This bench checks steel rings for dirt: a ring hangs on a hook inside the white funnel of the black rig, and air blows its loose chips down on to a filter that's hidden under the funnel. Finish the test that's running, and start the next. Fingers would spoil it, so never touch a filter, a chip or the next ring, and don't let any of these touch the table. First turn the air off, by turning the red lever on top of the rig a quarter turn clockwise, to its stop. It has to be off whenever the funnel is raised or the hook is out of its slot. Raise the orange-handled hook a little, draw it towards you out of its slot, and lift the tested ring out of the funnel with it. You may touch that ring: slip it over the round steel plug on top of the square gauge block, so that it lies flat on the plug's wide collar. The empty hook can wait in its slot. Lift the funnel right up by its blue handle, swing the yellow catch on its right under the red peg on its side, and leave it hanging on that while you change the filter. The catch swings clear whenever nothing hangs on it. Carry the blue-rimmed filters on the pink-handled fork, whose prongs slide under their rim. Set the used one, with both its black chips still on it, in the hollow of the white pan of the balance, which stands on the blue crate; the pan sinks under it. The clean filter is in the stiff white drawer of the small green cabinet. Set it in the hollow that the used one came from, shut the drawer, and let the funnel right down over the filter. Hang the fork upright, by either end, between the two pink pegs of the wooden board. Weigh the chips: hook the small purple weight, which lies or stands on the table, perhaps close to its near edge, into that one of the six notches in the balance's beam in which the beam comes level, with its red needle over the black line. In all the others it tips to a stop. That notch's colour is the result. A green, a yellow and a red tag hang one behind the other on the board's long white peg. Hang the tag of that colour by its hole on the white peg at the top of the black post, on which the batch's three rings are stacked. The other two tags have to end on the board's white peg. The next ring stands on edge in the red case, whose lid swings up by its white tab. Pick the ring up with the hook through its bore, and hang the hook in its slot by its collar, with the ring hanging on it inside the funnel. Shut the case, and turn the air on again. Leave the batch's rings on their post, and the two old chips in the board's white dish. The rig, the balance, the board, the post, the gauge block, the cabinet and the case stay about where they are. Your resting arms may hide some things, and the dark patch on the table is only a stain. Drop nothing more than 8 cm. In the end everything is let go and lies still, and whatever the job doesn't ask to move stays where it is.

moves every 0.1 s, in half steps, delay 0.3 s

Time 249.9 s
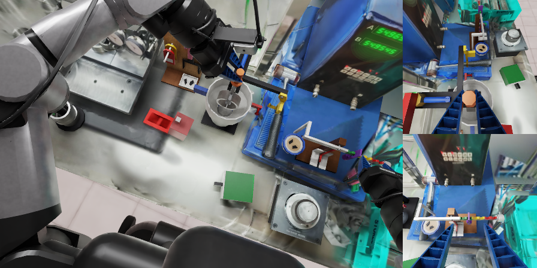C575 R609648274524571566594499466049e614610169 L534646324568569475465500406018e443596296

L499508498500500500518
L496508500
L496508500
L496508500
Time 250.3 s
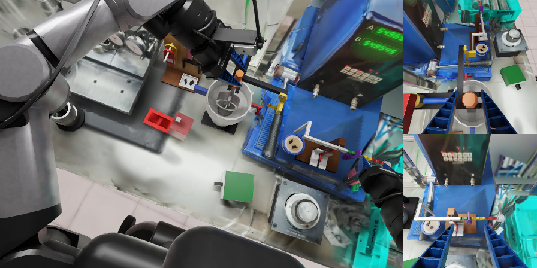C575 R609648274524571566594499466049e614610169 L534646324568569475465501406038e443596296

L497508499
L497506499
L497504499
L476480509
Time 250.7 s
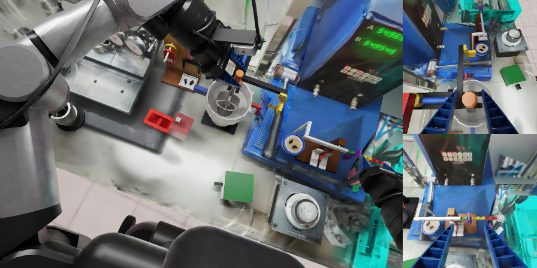C575 R609648274524571566594499466049e614610169 L534647324568569475465500406040e442596296

L451456518
L460466519503498501500
L477494508
L487516500502502504460
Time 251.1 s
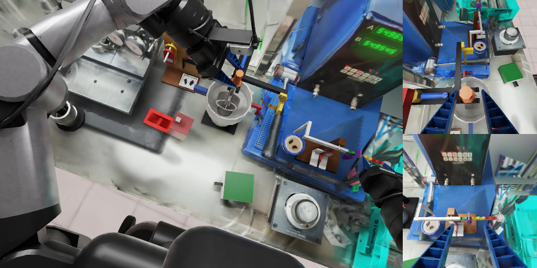C575 R609648274524571566594499466049e614610169 L530645325567570474464499407040e441596296

L485526500503500505460
L486528498503502505476
L487526500
L487526500502500504500
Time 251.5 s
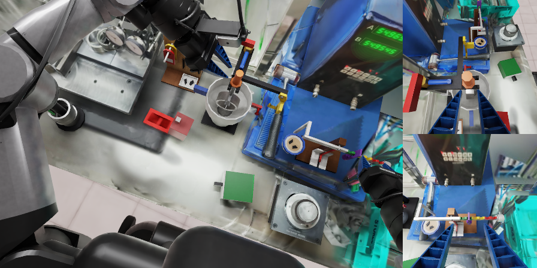C575 R609648274524571566594499466049e614610169 L525644327566571475465500406015e438595295

L487528500503500505500
L487526500
L487526501502500504500
L487526500503500505500
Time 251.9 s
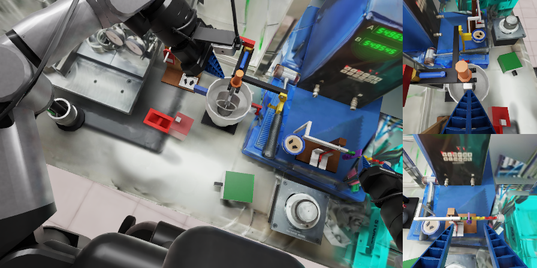C575 R609648274524571566594499466049e614610169 L522650326563573476464501407000e437596295

L488526497504500505500
L485526496503500507500
L485526496503500507500
L488524497503500505500
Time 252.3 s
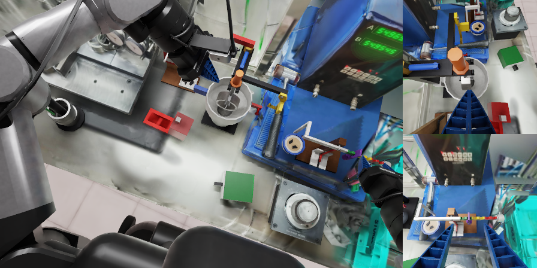C575 R609648274524571566594499466049e614610169 L520655326561576477463501407000e435596295

L487524495503500505500
L485526496503500505500
L487524495503500505500
L487524495503500507500
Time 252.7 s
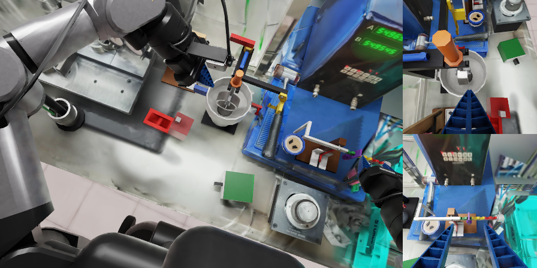C575 R609648274524571566594499466049e614610169 L516661325557579479463502407000e433597295

L485524492504500509500
L485522492505500511500
L487520491505502511500
L489520490504502509500
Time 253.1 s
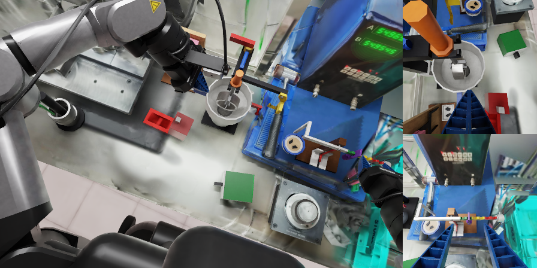C575 R609648274524571566594499466049e614610169 L513667324552583480462502407000e431596294

L487520491504500509500
L486518489505500511500
L487516486505502511500
L487516486505502511500
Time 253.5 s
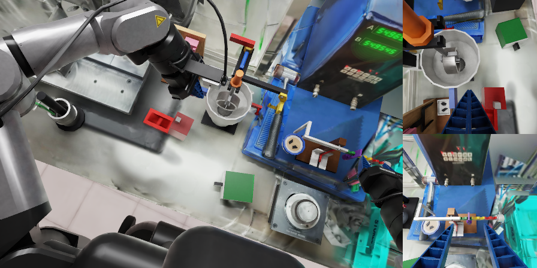C575 R609648274524571566594499466049e614610169 L510671322546587482462501408000e431595294

L487518486505500511500
L489516485506502513500
L489514485506502513500
L491512485505502511500
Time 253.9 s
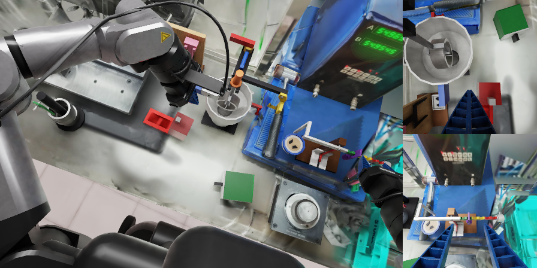C575 R609648274524571566594499466049e614610169 L507675318538591485461501408000e431593293

L491512485505502511500
L494510487504502509500
L495510489503502507500
L496510491503500507500
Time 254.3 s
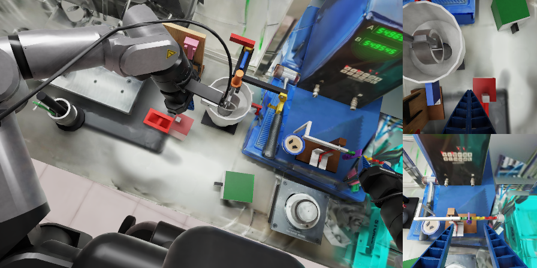C575 R609648274524571566594499466049e614610169 L504678316530595488461501408000e432592293

L496508491503502507500
L496506491503502505500
L496506491503500505500
L497506493
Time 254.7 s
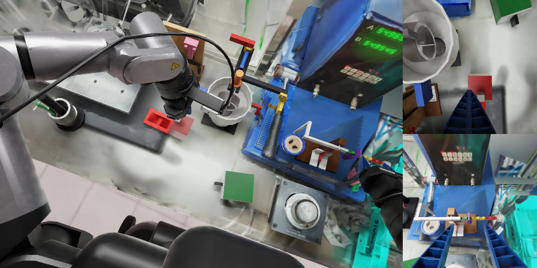C575 R609648274524571566594499466049e614610169 L502681314524597490460501408000e433590293

L499504494502502504500e499510503
L497504495503502505500e499512503
L501504493
L501504493501500502500
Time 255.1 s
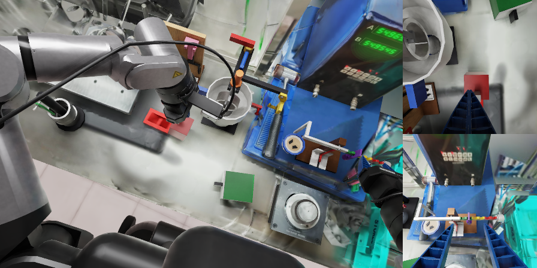C575 R609648274524571566594499466049e614610169 L501682312520598492460500408000e434590293

L500504496
L500504496501502502500
L500504496502502504500
L499504494
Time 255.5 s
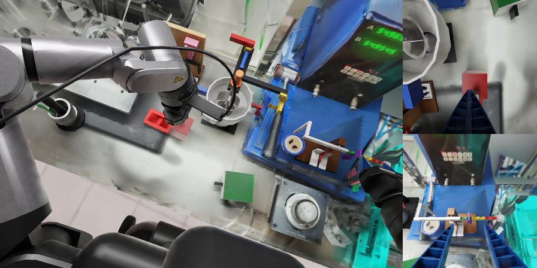C575 R609648274524571566594499466049e614610169 L500683311518598492460500409000e434591293

L497502495502500504500
L497504495503500505500
L499504494
L497504495502502504500
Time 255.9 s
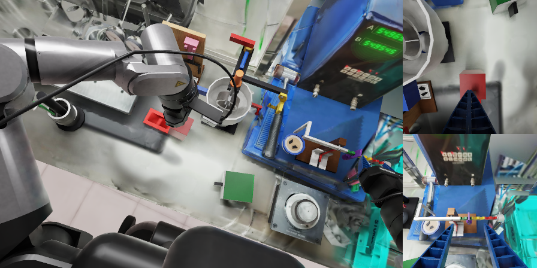C575 R609648274524571566594499466049e614610169 L500684311516599493460500409000e435591294

L498502496
Le499508503
Le496508502
hold
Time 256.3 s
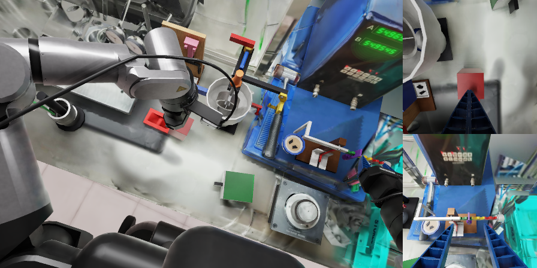C575 R609648274524571566594499466049e614610169 L499685310513599494459500409000e435591294

hold
hold
L502510499
L502522499
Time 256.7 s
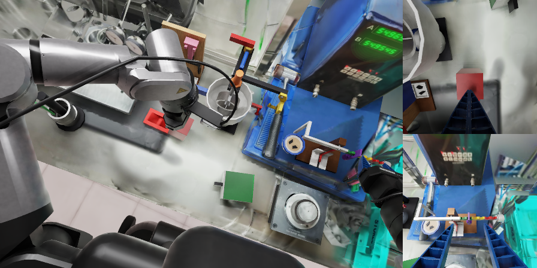C575 R609648274524571566594499466049e614610169 L499685309513599494459500409000e435592294

L497528499
L493526499
L485512505
L477502508
L474496510
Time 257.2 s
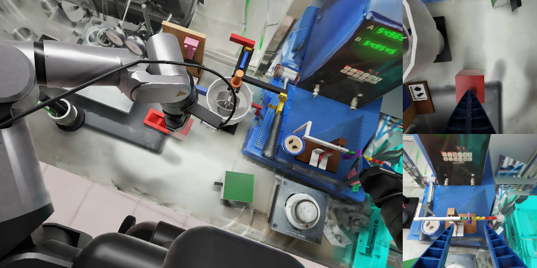C575 R609648274524571566594499466049e614610169 L499688310513599495459500409000e435593294

L473496508
L472496511
L472498511
L472498511
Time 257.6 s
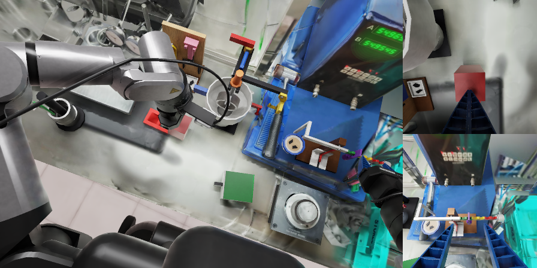C575 R609648274524571566594499466049e614610169 L494688312513599495458501409000e432593294

L472500511
L472502511
L472504511
L473504513
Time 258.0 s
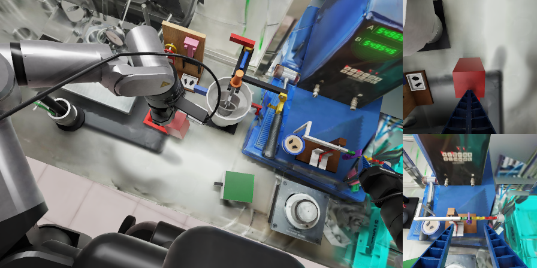C575 R609648274524571566594499466049e614610169 L489688314513599495458501409000e428593293

L473506513
L470508512
L470510512
L473510513
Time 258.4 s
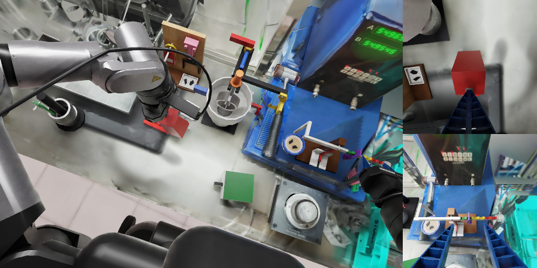C575 R609648274524571566594499466049e614610169 L485688316513599495458501409000e425593292

L475512512
L476514511e484516499
L476514509e486518498
L476514511
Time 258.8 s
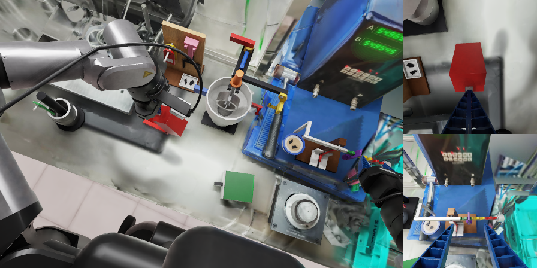C575 R609648274524571566594499466049e614610169 L479690319513599494458500409000e422594291

L477516513
L479518512
L478518510
L478520510
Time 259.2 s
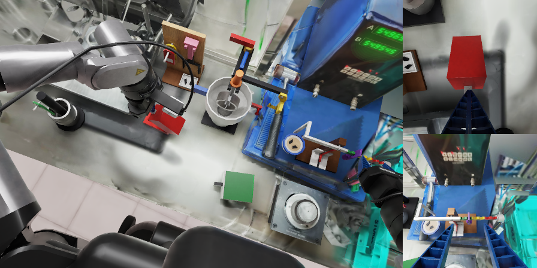C575 R609648274524571566594499466049e614610169 L475692320513599494458500409000e419596290

L478522510
L479524507
L481524507
L482524508
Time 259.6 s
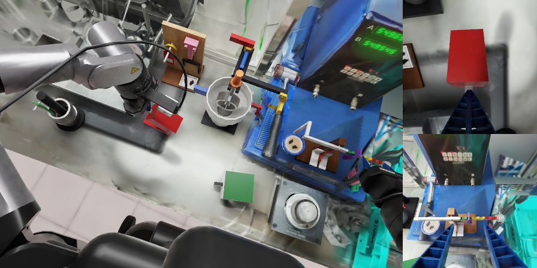C575 R609648274524571566594499466049e614610169 L471696322513599494458500409000e418598290

L484526508
L486528507
L486528504
L488526503
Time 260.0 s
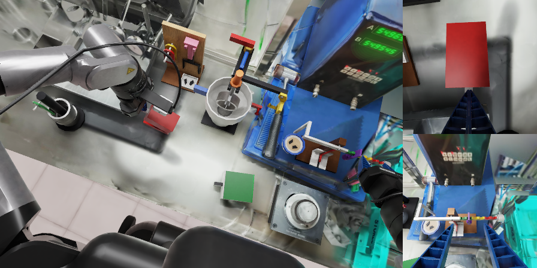C575 R609648274524571566594499466049e614610169 L468700324513599495459500409000e417600290

L490524502
L495520503
L496518502
L496516502
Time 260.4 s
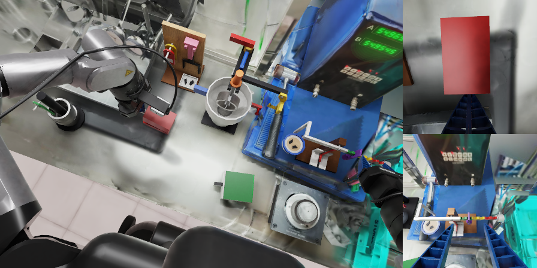C575 R609648274524571566594499466049e614610169 L466706325513599494459500409000e417603290

L494516501
L496512502
L498506501
L500454500
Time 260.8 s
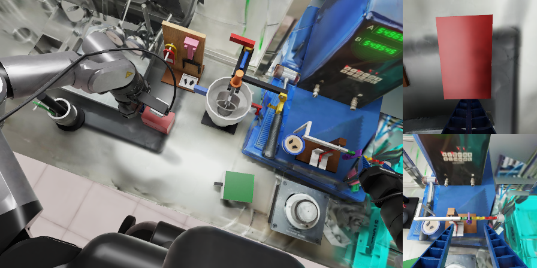C575 R609648274524571566594499466049e614610169 L465708325513599494459500409000e417604291

L500406500
L505380506
L506382504
L504430505e489482490
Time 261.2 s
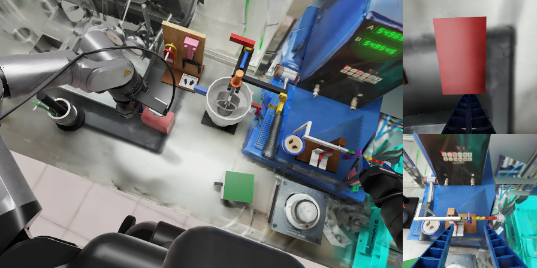C575 R609648274524571566594499466049e614610169 L464700324512599494459499409000e416601289

L505478506e495502498
hold
hold
hold
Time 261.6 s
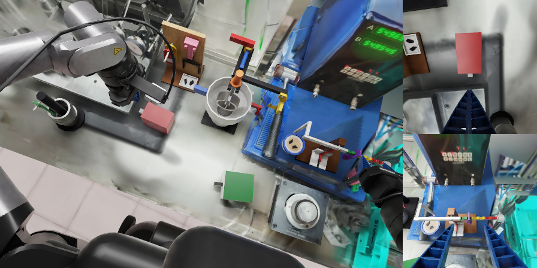C575 R609648274524571566594499466049e614610169 L465685325513599494459500409000e413595287

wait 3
L508494507502498499500e505500502
L531482528505496496500e515502508
L561462555510496489500e527508516
L592442574515494480500e536510521
L611426583513490472500e546514523
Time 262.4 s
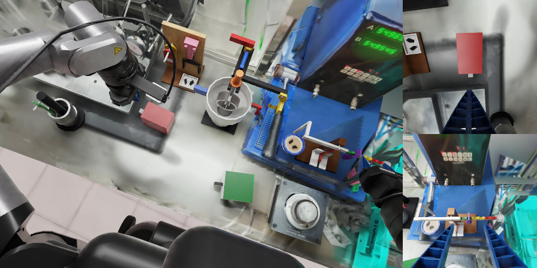C575 R609648274524571566594499466049e614610169 L467684327514599496460502408000e415596288

L625412583511488466500e556518525
L632404575508486461500e562520524
L630402565502482457500e563524521
L620406554494480454500e566526518
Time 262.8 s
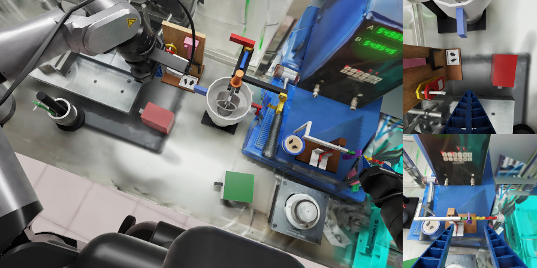C575 R609648274524571566594499466049e614610169 L489669344532595507468517407000e424599292

L607416540487480453500e564526514
L592432528481480454500e562526509
L577450519476482458500e556526507
L561468511474486464500e552522502
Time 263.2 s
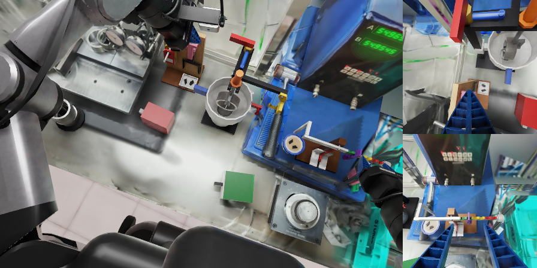C575 R609648274524571566594499466049e614610169 L511652355556582511486522404000e436603296

L546482505476488472500e542518500
L533492500481490478500e529516500
L522496499487496486500e515510500
L507500501496498495500e511502499
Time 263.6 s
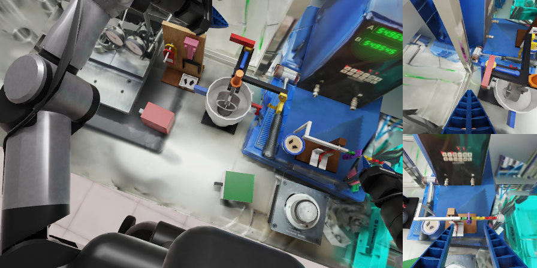C575 R609648274524571566594499466049e614610169 L526643359576565507502507400000e447607297

L504494500e498500501
L500494500
hold
hold
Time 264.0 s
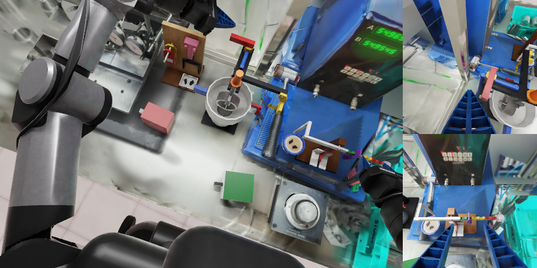C575 R609648274524571566594499466049e614610169 L530642358580559504506499400000e451609297

hold
hold
L511508499
L519516498
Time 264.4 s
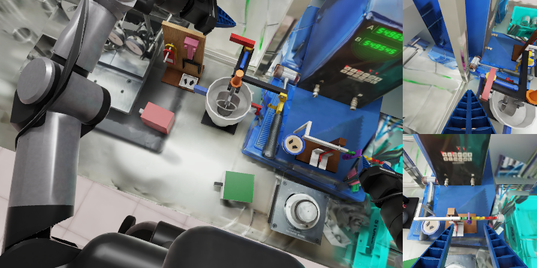C575 R609648274524571566594499466049e614610169 L530642358581559505506500400000e450609297

L515514495
L507510492
L509510487500502500500
L498510481500504500500
L490506478500506500500
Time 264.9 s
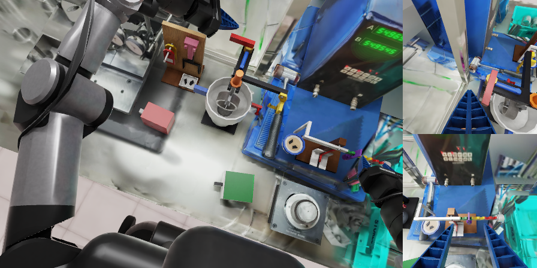C575 R609648274524571566594499466049e614610169 L533644358581559505506499400000e450611297

L486504475
L485504474500506500500
L490502474500506500500
L496500473500506500500
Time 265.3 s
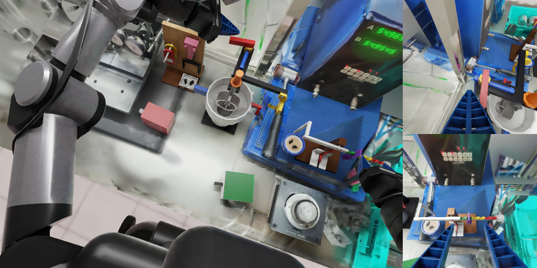C575 R609648274524571566594499466049e614610169 L532645353581559502503499400000e445614297

L500498471500508500500e479494499
L501498473500508500500e484492499
L503502474501508502500
L509500472500510500500
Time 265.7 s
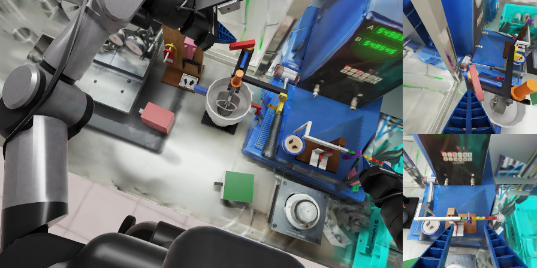C575 R609648274524571566594499466049e614610169 L531645348581558498499499400000e440615297

L510502473500510500500
L514500474500510500500
L518500476500508500500
L517498483500508500500
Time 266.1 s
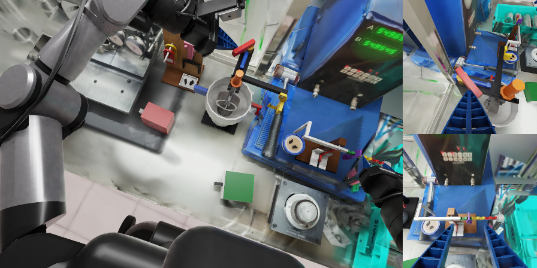C575 R609648274524571566594499466049e614610169 L531645344581559495494500400000e439615297

L516498486500506500500
L515498489
L510498493
L505498496e503490501
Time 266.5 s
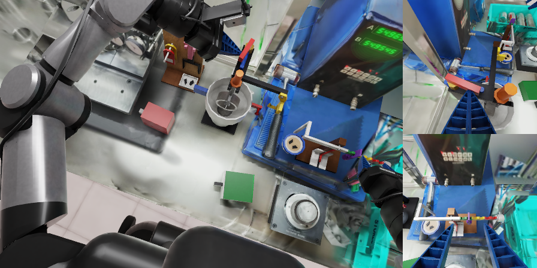C575 R609648274524571566594499466049e614610169 L534645340580559491488500401000e440615297

L493492499e496484500
L479488503
L477484507
L476484505
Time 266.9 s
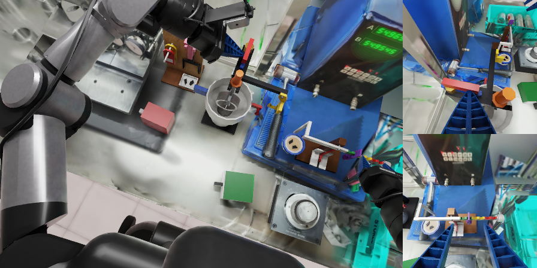C575 R609648274524571566594499466049e614610169 L535645339580559490488499401000e440614297

L477482507
L472474506
L468466506
L455446508502502499540
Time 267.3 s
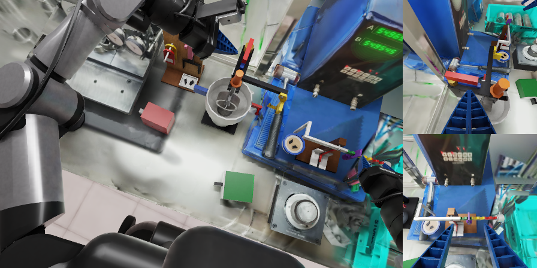C575 R609648274524571566594499466049e614610169 L529643340580559490488500401000e437612297

L445430510500502500540
L467450509501498497539e487464495
L493480503501498497519e489480496
L497504499501500502506
